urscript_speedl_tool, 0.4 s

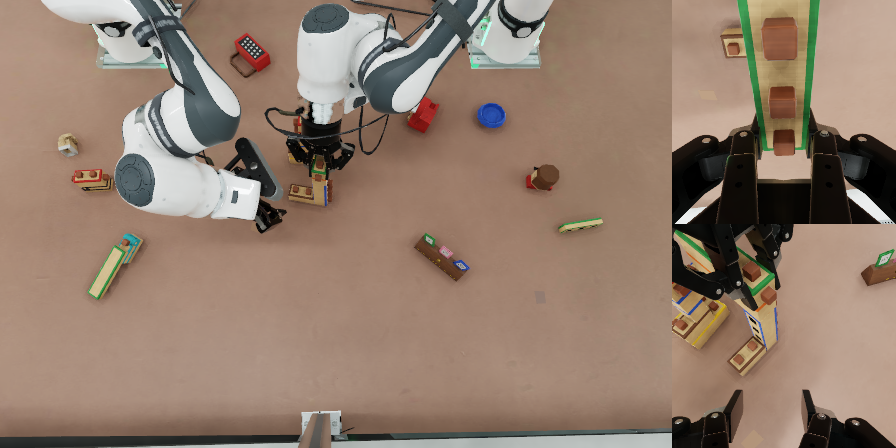R -113 860 334, 43 87 25, 50 0 -86, 52. L -21 868 408, -4 96 -27, 98 -2 -21, 33. Camera 1050, 1 95 32, 100 -2 0

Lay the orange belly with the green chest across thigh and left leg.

speedl(in_tool([0.000, 0.000, 0.000, 0.00, 0.00, 0.00]), a=5) # right
rq_move(107) # right
speedl(in_tool([-0.001, 0.000, -0.002, 0.01, 0.00, 0.00]), a=5) # left
rq_move(255) # left
